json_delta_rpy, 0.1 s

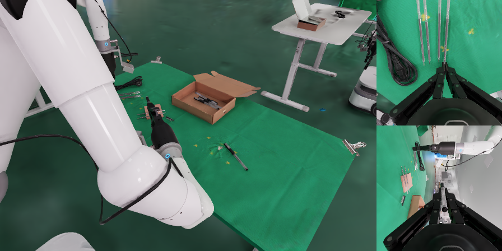R 299 -55 173, 47 88 0, 1 0 100, 8. L 372 315 14, -1 0 -100, -51 -86 0, 2. Camera -136 -627 663, 58 52 -63, 67 -74 0

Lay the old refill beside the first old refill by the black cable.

{"right": {"grip": 0.00}, "left": {"grip": 0.17}}
